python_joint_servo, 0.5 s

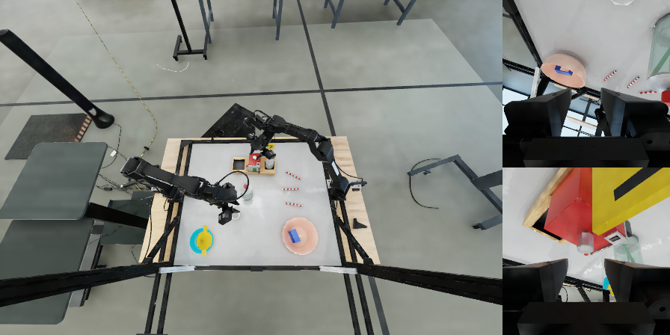R joints -34 129 118 -66 -38 -72, 188 2 142, -40 48 -78, -75 -66 -2, 43. L joints -17 80 61 -27 -2 -29, -113 86 198, -18 -68 -72, 95 8 -31, 35. Camera -295 0 1026, 42 2 -91, 0 -100 -3
right.servo_j([-0.592, 2.255, 2.066, -1.154, -0.662, -1.263])
right.gripper.move(0.043)
left.servo_j([-0.291, 1.404, 1.062, -0.473, -0.031, -0.497])
left.gripper.move(0.035)

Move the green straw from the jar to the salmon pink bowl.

right.gripper.move(0.044)
left.servo_j([-0.087, 1.282, 0.683, 0.041, 0.027, -0.209])
